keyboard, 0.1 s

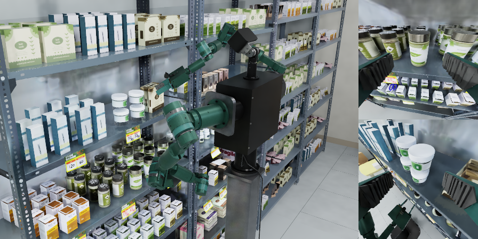R -103 497 1797, -85 53 -9, -10 0 99, 80. L -136 945 1716, -85 25 46, 47 0 88, 80. Camera 1041, 0 34 94, 100 0 0

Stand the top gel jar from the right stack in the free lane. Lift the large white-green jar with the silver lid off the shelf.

R> a6 f3 w1 L> a5 f3 w2 e1
